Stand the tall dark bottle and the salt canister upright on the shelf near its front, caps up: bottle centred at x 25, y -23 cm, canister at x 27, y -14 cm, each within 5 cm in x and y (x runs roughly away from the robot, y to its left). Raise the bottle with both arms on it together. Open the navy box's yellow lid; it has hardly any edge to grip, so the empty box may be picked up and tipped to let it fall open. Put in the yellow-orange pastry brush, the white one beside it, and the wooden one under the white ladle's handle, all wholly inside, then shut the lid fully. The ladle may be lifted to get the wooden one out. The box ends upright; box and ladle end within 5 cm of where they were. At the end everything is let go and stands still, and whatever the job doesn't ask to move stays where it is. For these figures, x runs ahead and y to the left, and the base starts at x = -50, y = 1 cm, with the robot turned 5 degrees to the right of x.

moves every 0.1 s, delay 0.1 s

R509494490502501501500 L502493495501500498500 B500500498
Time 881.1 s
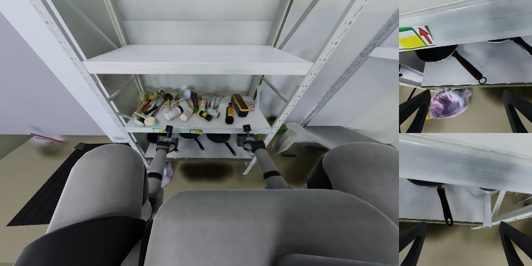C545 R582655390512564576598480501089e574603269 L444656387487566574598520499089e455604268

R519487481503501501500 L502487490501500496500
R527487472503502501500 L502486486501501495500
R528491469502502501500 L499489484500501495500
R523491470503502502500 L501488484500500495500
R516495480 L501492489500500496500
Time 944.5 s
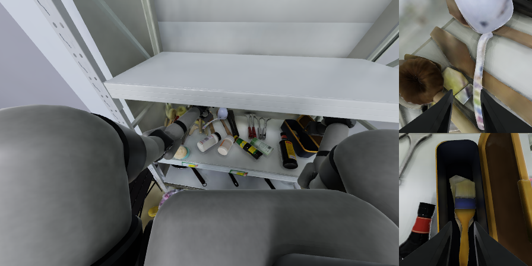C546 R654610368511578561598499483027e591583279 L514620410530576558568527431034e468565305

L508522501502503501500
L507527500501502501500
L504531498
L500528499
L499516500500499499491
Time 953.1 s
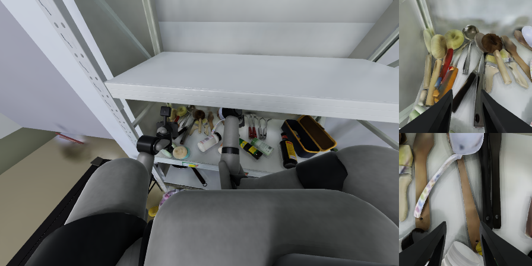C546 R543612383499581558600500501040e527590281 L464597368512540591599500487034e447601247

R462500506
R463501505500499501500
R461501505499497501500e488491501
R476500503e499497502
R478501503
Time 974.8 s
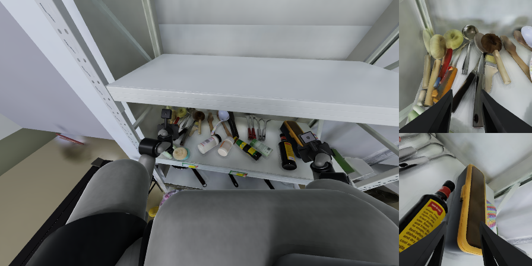C546 R634612340527538588578438503040e584603217 L466606365512540591599499487034e448607243

R500497498e492501502 L500497500
R502497499 L500497500
R501495501 L500497500
R501495501 L500497500
R501495501 L500497500
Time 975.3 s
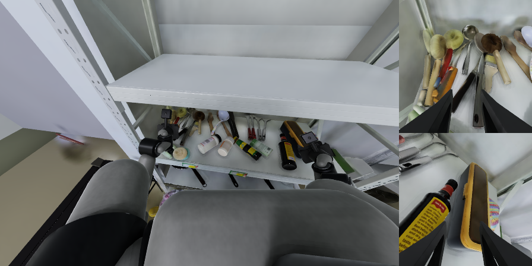C546 R634613339527540588579439504040e582604217 L466606365512540591599500487034e448607243

R501495501 L500497500
R501496500 L500497500
R500497500 L500497500
R500497500 L500497500
R500497500 L500497500
R500497500 L499497500
R500497500 L500497500
R500497500 L500497500
R500497500 L500497500
R500497500 L500497500
R500497500 L500497500
R500497500 L499497500
R500498500 L499497500
R500498500 L500497500
R500497500 L501498500
R500497500 L501498500
R500497500 L500497500
R500497500 L500497500
R500497500 L500497500
R500497500 L500497500
R489498503497498503525 L500497500
R478500507494496506525 L500497500
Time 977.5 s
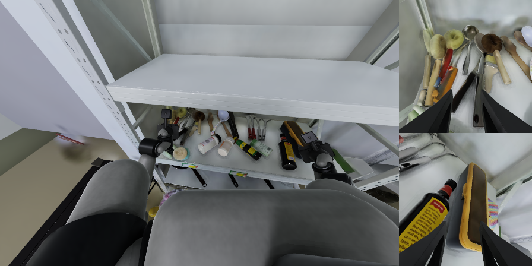C546 R633613339526541587580440505050e583603218 L466606365512540591599500487034e448607243

R468499511491494508516 L500497500
R462500513490493509500 L500497500
R468498511492494508500 L500497500
R469499511491493508500 L500498500
R466501511489493509500 L500497500
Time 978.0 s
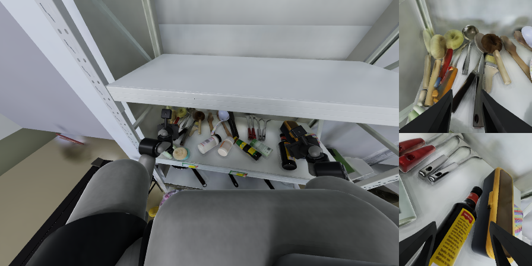C546 R619615343512558581586453520065e588602222 L466606365512540591599500487034e448607243

R470498510492494506500 L500497500
R474498510490493505500 L500497500
R473504508486491507500 L500497500
R474503510484489507500 L500498500
R482505508483490505500 L500498500
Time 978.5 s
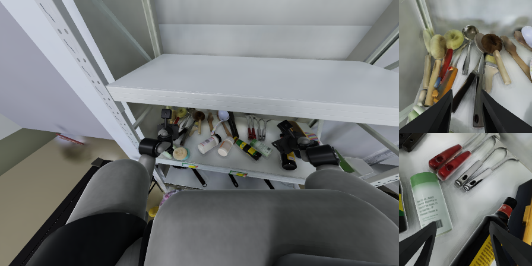C546 R605617347496572569587469538065e597597231 L466606365512540591599500487034e448607243

R486506507483491503500 L500497500
R486505507483490503500 L500497500
R488504506483490503500e529460533 L500497500
R490504506484490503500 L500497500
R493504506484492500500 L500497500
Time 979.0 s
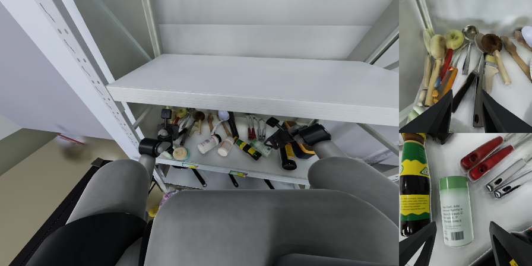C546 R595622350478589540578492561065e611583247 L466606365512540591599500487034e448607243

R496504506486495497500 L501497500
R499501506490497496500 L501497500
R504496505496499497500 L499497500
R505498503496501497500 L500498500
R503504500494501495500 L501497500
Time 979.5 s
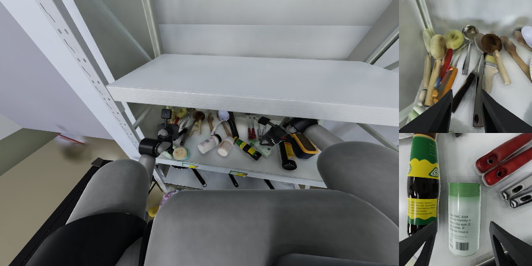C546 R593625352480595524575499567065e615571260 L466606365512540591599500487034e448607243

R502504502493501494500 L500497500
R503501505494501494500 L500497500
R503500506495501495500 L499497500
R502498503497500497500 L500497500
R502497501 L501498500
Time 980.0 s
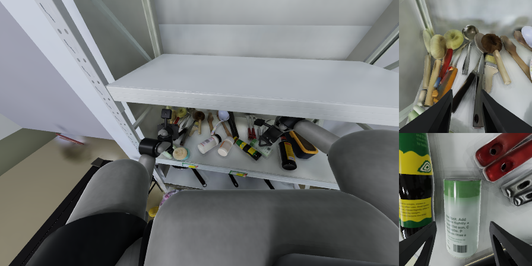C546 R593628353488598514574499567065e614567267 L466606365512540591599500487034e448607243

R503498500 L500497500
R503500498 L500497500
R502500498 L500497500
R502499498 L500497500
R502499499 L500497500
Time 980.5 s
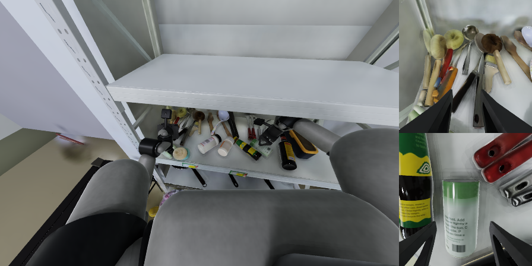C546 R593628353488598514574499567065e614566267 L466606365512540591599500487034e448607243

R501498499 L500497500
R501497500 L500497500
R500497500 L500497500
R500497500 L500498500
R500497500 L500497500
R500497500 L500497500
R500497500 L500497500
R500497500 L500498500
R500497500 L500497500
R500497500 L500497500
R500497500 L500497500
R499497500 L500497500
R500497500 L500497500
R500497500 L500498500
R500497500 L500497500
R500497500 L500497500
R500497500 L500497500
R500498500 L500497500
R500498500 L500497500
R498502501 L500497500
R495507503 L499497500
R493514503 L500498500
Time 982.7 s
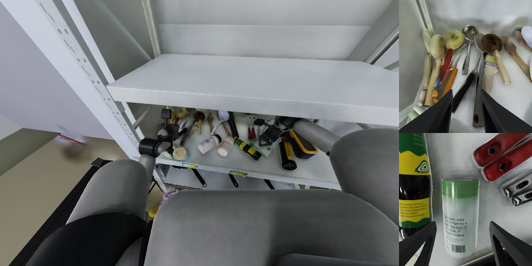C546 R593630353488598513575500567065e613567268 L466606365512540591599500487034e448607243

R493517505 L500498500
R496518506 L500497500
R496520504 L500497500
R497511503501501500460 L500497500
R498504500500501500460 L500497500
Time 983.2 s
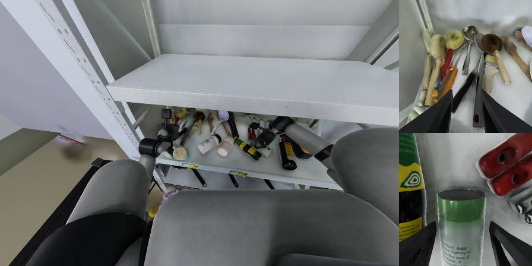C546 R590638355488598514575500566053e610572269 L466606365512540591599500487034e448607243

R500500499500501500460 L500497500
R500500500500500500460 L500497500
R500500499500500500460 L500497500
R501493500503503502490 L501498500
R501486500506506505490 L501497500
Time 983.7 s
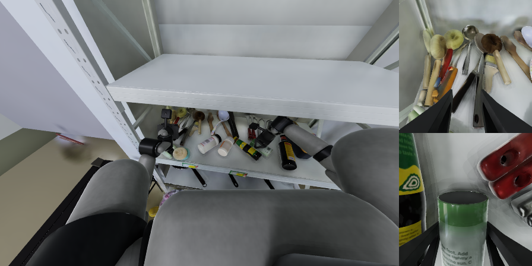C546 R590638356488598515576499566053e610574267 L466606365512540591599500487034e448607243

R500479498509508508490 L500497500
R500472499512509509490 L499497500
R503475497514510507490 L500497500
R501483494515510507490 L501497500
R497490490514509508490 L500497500
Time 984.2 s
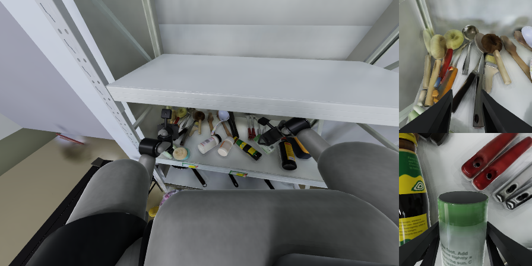C546 R593627355480590539586497551053e607585255 L466606365512540591599500487034e448607243

R498493489514510508490e479528465 L499498500
R499488492515510507490e476526467 L499497500
R501485493516509506490 L500497500
R501485493516509506490 L501498500
R502485493516510506490 L500498500
